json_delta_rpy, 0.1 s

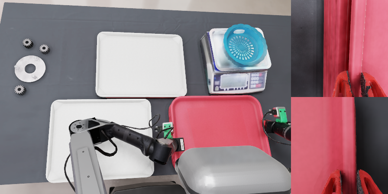R 297 -477 106, 47 -1 -88, -3 -100 -1, 11. L 229 -38 100, 17 -46 -87, -1 -89 46, 9. Camera 183 206 1010, 27 -14 -95, -7 -99 13

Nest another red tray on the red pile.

{"right": {"position": {"x": -0.2, "y": -0.3, "z": -2.3}, "grip": 0.00}, "left": {"position": {"x": -0.3, "y": 0.1, "z": -2.5}, "grip": 0.00}}
